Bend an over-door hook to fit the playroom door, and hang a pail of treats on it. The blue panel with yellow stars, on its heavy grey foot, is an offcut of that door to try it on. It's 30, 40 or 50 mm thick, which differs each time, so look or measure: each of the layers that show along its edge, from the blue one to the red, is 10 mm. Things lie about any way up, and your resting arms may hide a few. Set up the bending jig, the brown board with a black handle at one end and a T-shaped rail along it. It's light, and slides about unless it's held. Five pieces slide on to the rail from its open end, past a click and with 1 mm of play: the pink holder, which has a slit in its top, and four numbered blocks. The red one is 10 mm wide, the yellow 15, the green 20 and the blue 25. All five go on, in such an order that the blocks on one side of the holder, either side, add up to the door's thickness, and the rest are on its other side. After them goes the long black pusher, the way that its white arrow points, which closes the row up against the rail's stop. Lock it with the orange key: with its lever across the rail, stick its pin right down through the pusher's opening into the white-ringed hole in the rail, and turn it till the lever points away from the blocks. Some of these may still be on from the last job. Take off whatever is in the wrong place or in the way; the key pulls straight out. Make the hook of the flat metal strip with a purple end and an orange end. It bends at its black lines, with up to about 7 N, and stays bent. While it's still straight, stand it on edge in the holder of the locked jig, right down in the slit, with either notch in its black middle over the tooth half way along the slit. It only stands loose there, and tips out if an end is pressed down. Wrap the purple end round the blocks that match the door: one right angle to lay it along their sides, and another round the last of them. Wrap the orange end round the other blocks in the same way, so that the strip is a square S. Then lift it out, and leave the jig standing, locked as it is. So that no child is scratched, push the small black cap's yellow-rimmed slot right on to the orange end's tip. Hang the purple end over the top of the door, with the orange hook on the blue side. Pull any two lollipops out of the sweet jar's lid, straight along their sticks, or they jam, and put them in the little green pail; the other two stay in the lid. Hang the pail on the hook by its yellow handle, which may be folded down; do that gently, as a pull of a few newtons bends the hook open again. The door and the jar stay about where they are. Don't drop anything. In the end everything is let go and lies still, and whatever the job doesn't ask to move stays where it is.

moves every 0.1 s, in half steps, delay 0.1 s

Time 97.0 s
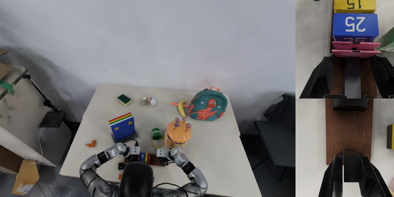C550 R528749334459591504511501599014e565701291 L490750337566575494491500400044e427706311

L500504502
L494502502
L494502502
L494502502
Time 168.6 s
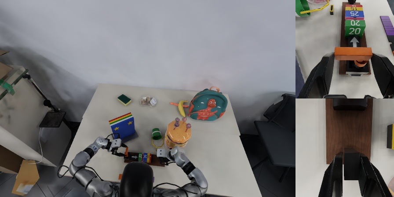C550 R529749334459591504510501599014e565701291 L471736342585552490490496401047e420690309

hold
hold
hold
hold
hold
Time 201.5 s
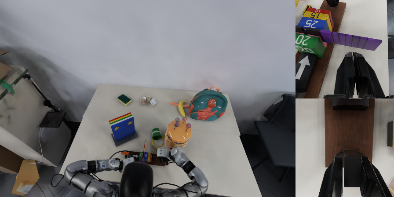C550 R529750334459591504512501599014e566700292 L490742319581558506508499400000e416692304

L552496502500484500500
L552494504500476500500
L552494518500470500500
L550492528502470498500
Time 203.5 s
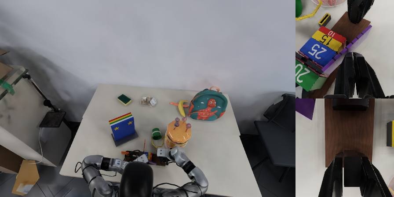C550 R529750335459591504513501599014e566700292 L506743326573560533541499409000e429702315

L504492502
L504492502
L504494504
L504494504
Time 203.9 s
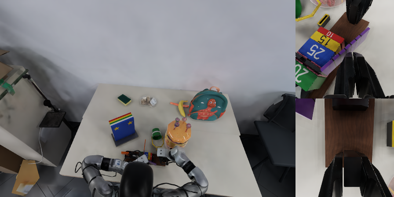C550 R529750335459591504512501599014e566700292 L506743326574559533541500409000e429702315

L502494504
L502496504
L502496504
L500496504
L500498504
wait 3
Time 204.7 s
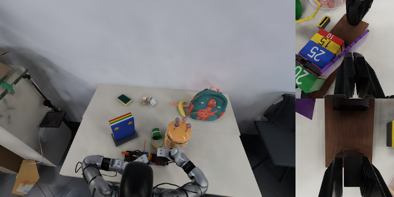C550 R529750335459591504512501599014e566700292 L507742326574559533541499409000e429702315

R502504496498502498490 L503498514
R503510492 L506496524
R505514488494502499490 L507496536
R507516485492502497490 L505498540
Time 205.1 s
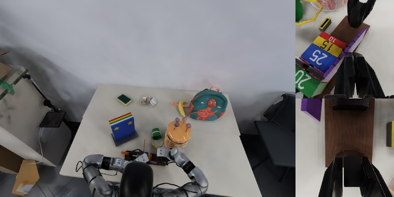C550 R529750334459591505513501599014e566700292 L508742329574559532540499408000e430702316

R507516485492502497490 L503496536
R507516485492502497490 L499494532504494500500
R505514486492502499490 L496492530506490500500
R505514486492500499490 L496494520508490499500
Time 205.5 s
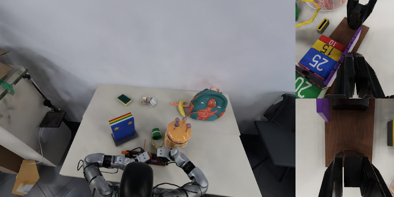C550 R529751335460591505514501599014e566700291 L509743329576560527537496407000e431701316

R505512486492500499490 L495494514508490501500
R505512484492500499490 L495494508508490499500
R505514484492500499490 L494496502506492500500
R505514486492500499490 L494498499504494500500
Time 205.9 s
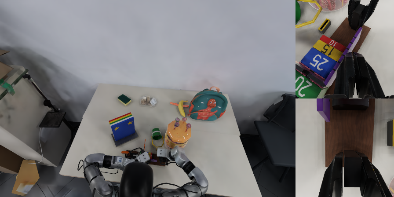C550 R529751335460591505514501599014e566700291 L509742329575559530539498408000e431702316

R505512486492500499490 L495498492
R505512486492502499490 L495500492
R505512486492502497490 L497502492
R505512486492502497490 L497504492
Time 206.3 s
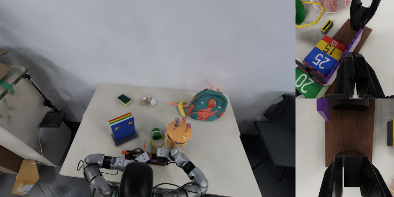C550 R529751335459591505513501599014e566700291 L508741329574558534542500409000e431702316

R505512486492502497490 L498506494
R505512486492500499490 L500506494
R505512486492500499490 L500504494
R505512486492500499490 L500504494
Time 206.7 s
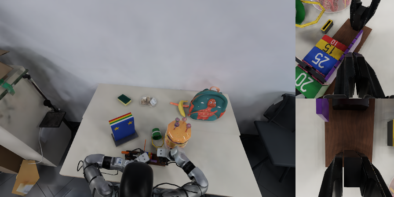C550 R529751335460591505513501599014e566700292 L508742329574558534542500409000e430702316

R505512486492502499490 L500502496
R505512486492502499490
R505512486492502499490
R505512486492502499490
R505512486492502499490 L500470502500502504500
R505512486492502499490 L498442504500502506500
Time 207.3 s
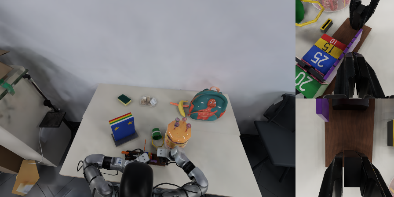C550 R529751335459591505513501599014e566700292 L508742328574559533541500409000e431701316

R505512486492502499490 L499442532497506518500
R505512486492502499490 L501462556494510527500
R505512486492502499490 L499482558494508527500
R505512486492502499490 L495488567492506529500
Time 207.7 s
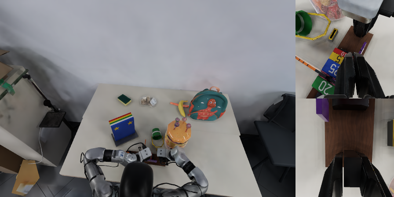C550 R529751335459591505513501599014e566700292 L509733334569566530536505407000e434691320

R505512486492502499490 L498484574494508531500
R505512486492502499490 L498484568496506526500
R505512486492502499490 L490494569496506530500e551472514
R505512486492502499490 L490494573497508534500e565470513
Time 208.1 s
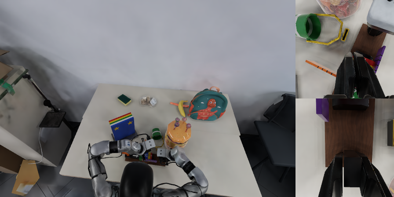C550 R529751335459591505513501599014e566700292 L509731344557579521526507404000e444682324

R505512486492502499490 L492496575499510540500
R505512486492502499490 L488502573501508540500
R505512486492502499490 L480520554499508542500
R505512486492502499490 L480526546501510542500
